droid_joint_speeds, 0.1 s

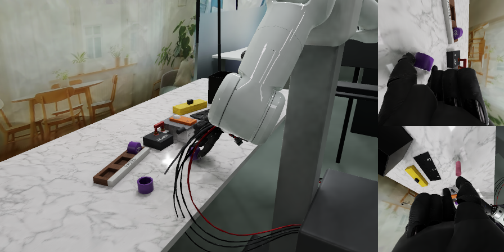R joints -141 -35 123 -130 -44 -33 19, 295 -265 195, -12 38 -92, -93 -37 -3, 32, tips 2 -116 201, 1 -160 200, -9 -122 125, 3 -126 100, 12 -121 79. L joints 84 -40 -20 -119 128 -1 -46, 307 155 37, 38 49 -78, 80 -60 1, 56, tips -36 105 222, -29 171 205, -22 125 120, -8 126 111, 4 126 102. Camera -162 904 496, 50 -77 -39, -84 -54 -1

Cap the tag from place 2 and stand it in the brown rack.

[0.00, 0.00, 0.00, 0.00, 0.00, 0.00, 0.00, 0.65, 0.000, 0.000, 0.000, 0.000, 0.000, 0.000, 0.000, 0.000, 0.000, 0.000, 0.000, 0.000, 0.000, 0.000, 0.000, -0.01, 0.04, -0.03, -0.02, -0.05, 0.01, 0.04, 0.38, 0.000, 0.000, 0.000, 0.000, 0.000, 0.000, 0.000, 0.000, 0.000, 0.000, 0.000, 0.000, 0.000, 0.000, 0.000]
